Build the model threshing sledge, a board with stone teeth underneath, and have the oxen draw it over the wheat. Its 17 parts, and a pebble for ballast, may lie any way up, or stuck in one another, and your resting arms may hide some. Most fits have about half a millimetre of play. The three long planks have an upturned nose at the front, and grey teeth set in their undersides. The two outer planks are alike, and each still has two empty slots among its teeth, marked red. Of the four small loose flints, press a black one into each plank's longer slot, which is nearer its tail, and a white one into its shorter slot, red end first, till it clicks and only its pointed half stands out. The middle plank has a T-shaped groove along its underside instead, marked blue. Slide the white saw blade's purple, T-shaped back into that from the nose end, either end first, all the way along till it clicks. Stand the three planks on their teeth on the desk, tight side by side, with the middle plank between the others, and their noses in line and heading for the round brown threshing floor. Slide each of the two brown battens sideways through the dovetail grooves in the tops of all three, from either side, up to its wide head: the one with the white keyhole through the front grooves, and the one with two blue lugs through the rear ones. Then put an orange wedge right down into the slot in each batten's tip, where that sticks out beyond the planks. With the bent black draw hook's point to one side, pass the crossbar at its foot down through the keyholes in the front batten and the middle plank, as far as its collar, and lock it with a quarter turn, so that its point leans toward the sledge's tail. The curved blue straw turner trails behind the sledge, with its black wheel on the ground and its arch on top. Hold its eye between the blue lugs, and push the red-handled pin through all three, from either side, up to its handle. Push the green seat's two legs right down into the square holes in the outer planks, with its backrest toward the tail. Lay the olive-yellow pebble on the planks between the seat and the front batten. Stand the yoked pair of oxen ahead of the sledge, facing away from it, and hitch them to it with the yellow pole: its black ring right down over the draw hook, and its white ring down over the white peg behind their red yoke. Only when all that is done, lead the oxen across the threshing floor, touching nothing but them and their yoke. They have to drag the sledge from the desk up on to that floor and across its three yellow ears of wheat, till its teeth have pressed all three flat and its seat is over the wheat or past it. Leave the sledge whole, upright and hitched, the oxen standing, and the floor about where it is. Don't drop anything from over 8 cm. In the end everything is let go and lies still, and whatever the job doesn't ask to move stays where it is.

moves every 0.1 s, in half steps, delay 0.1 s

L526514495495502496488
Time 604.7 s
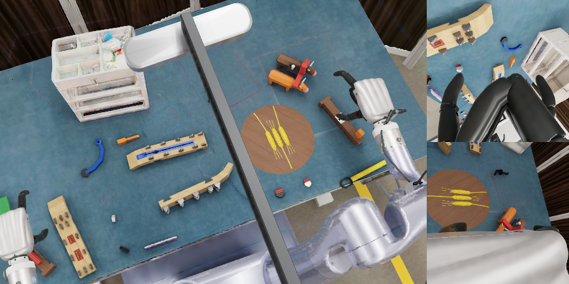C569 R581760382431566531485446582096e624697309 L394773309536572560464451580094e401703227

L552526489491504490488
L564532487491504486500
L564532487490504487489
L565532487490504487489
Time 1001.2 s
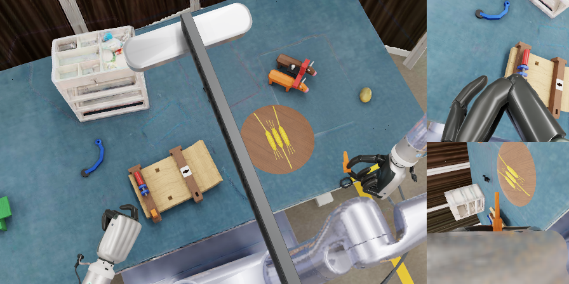C569 R583771337423544547522587456011e625682303 L443777311484579560572468561026e405718251

R461480489486512514493
R461480489486512514493
R448472485480520518493
R462478487488512513493
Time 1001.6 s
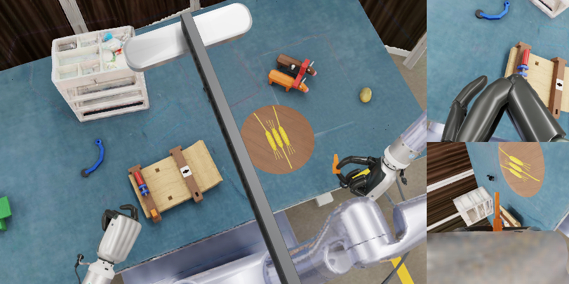C569 R574766335425541551506582443011e626684302 L443777311484579560572468561026e405718251

R462478487488512513493
R448470484480518518493
R461478489488512514493
R462478487488512514493
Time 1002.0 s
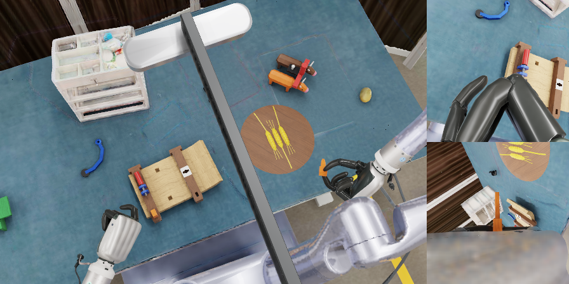C569 R566761331426540554493576435011e626685301 L443777311484579560572468561026e405718251

R448470485480520518493
R461478491488512514493
R462480491488512513493
R449472486481520516493
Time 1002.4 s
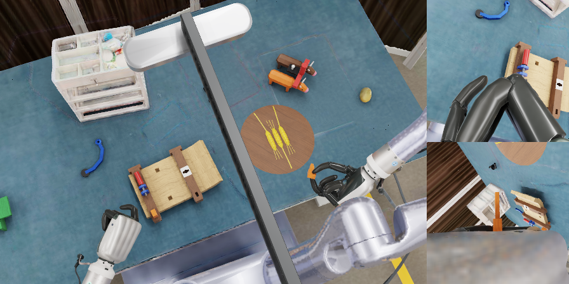C569 R558757329429540558479567429011e627687299 L443777311484579560572468561026e405718251

R434470482478524522493
R434478487478524522493e509532473
R431488490478524522493e505544476
R428494493481524520493
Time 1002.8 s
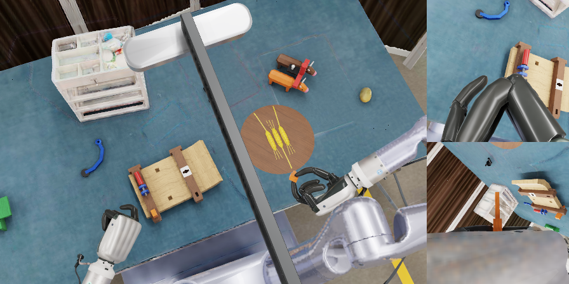C569 R542753325434540564455548424011e628692295 L443777311484579560572468561026e405718251

R456498497488514513493
R459508501489514511493
R444520501487520512493
R447516498488516513493
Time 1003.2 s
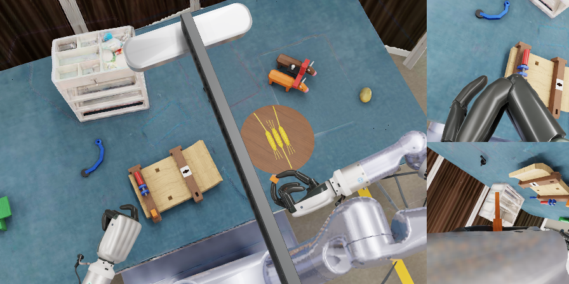C569 R533754325438540567444538426011e628700293 L443777311484579560572468561026e405718251

R449524503489516511493
R444534506487518510493
R438538505487518510493
R460524503493510506493
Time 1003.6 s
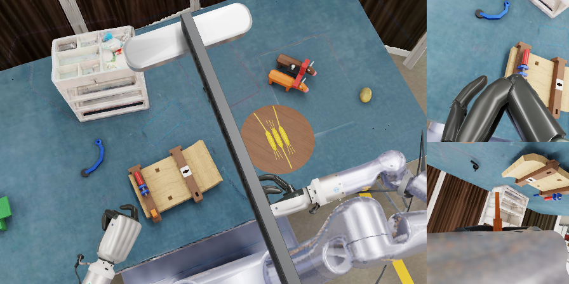C569 R522761326444542571433527431011e626711291 L443777311484579560572468561026e405718251

R460522503493510508493e481554488
R447532504489516511493e473570483
R439540506487518510493
R462528504491512505493
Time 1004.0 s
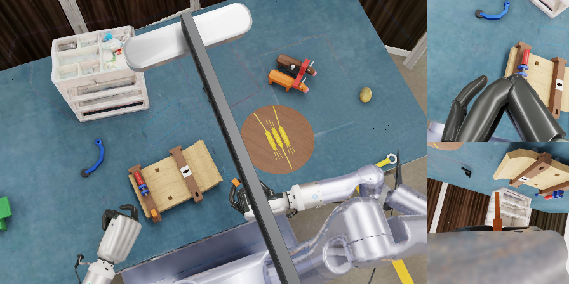C569 R513767326448544573425517436011e621723289 L443777311484579560572468561026e405718251

R460526503493512508493
R447536504490516509493
R438540505487518510493
R460526503491512507493
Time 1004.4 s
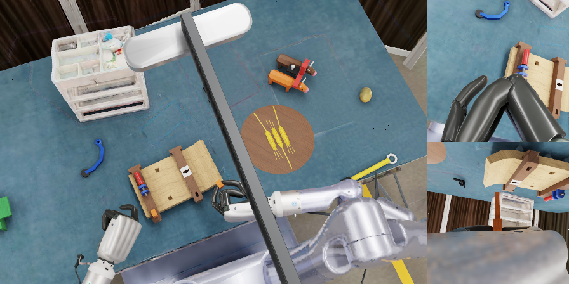C569 R502773327453546575418509444011e614733286 L443777311484579560572468561026e405718251

R464524503491510505493
R461528506493512506493
R460526503493510508493e454540475
R467522502493508506493
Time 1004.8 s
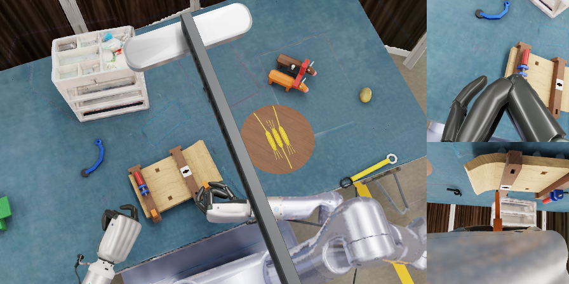C569 R495779328457549576414502450011e607741283 L443777311484579560572468561026e405718251

R473516502496508505493
R484510502497506503493
R494514500
R498516499e496502511
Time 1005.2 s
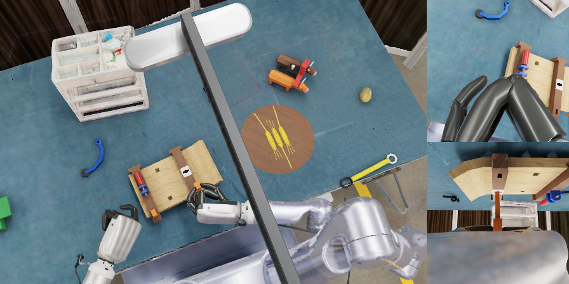C569 R492781328459550576412499453011e602745280 L443777311484579560572468561026e405718251

R496514499e497502514
R496514499
R497516501
R496512500
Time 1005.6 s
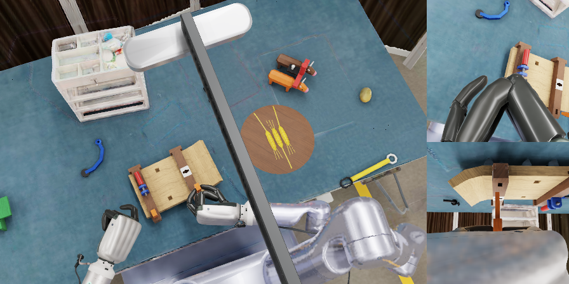C569 R491785328459550576412499453011e601746281 L443777311484579560572468561026e405718251

R497508501
hold
hold
hold
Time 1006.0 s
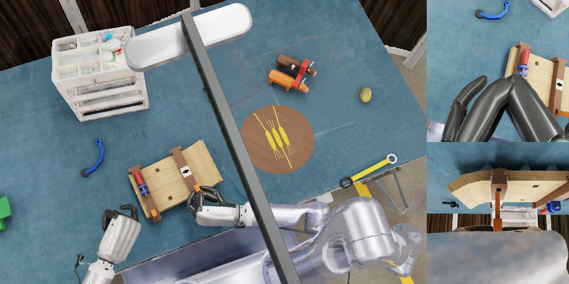C569 R491786328459550576412499453011e599746281 L443777311484579560572468561026e405718251

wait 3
R498504499
R498510499
R498510499
R498508499
R500508500
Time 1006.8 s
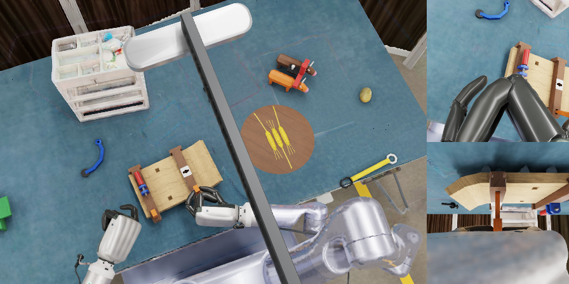C569 R491788328459550576412499453011e599747282 L443777311484579560572468561026e405718251

R500506500e505498515
R500506500e506496517
R501512498
R501508498
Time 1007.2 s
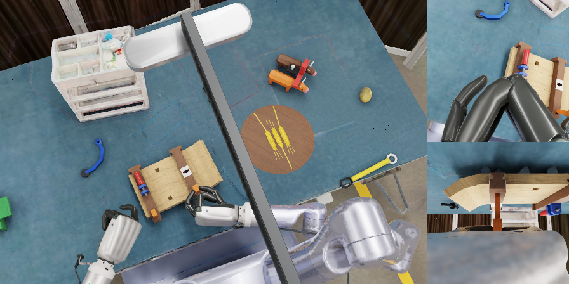C569 R491789329459549577412499453011e598747283 L443777311484579560572468561026e405718251

R501504498
hold
hold
hold
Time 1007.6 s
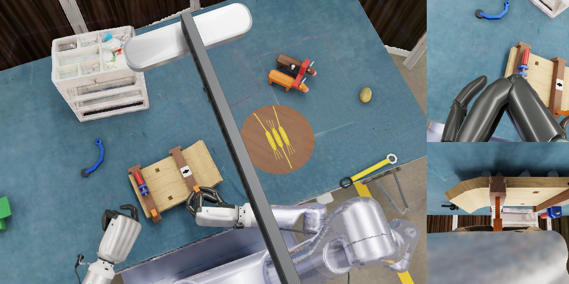C569 R491790328459550577412499453011e598747284 L443777311484579560572468561026e405718251

hold
R501510498
R501518498
R500520500
R499518502
R500512500
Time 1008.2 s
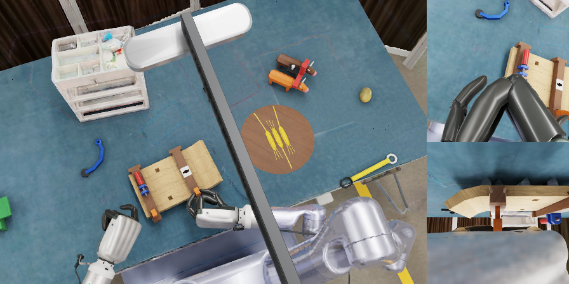C569 R491794328459550576412499453011e596748284 L443777311484579560572468561026e405718251

R498510499
R500512500e498500516
R500512500e499500519
R501512498
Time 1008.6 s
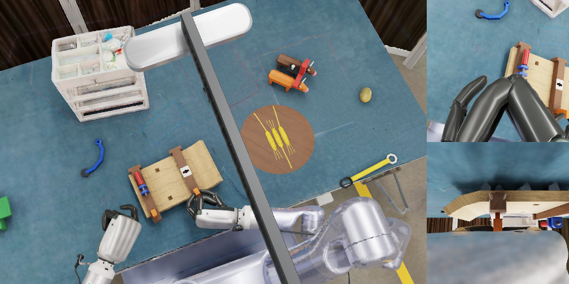C569 R491796328459549577412499453011e595749285 L443777311484579560572468561026e405718251

R501512498
R500510500
R500510500
R500506500
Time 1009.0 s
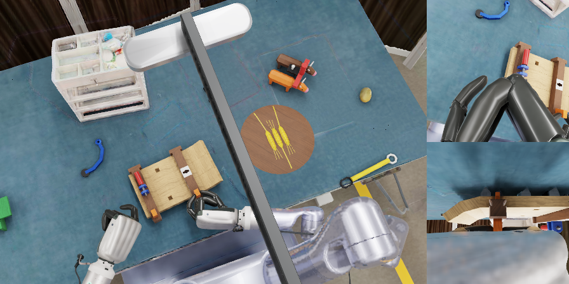C569 R491797328458549577412498453011e594749286 L443777311484579560572468561026e405718251

R500506500
R502506501
R502506501
R502506501
R502506501
R502506501
R502506501
R500506500
R500506500
R502506501
R502506501
R502506501
R502504501498502499514
R500502500
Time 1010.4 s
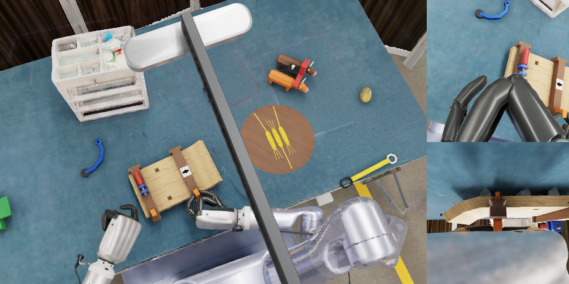C569 R491797328458549577412498453011e594749286 L443777311484579560572468561026e405718251

R500500500498500499512
R499494497500498500506
R500492496502498501512
R500494496502500501511
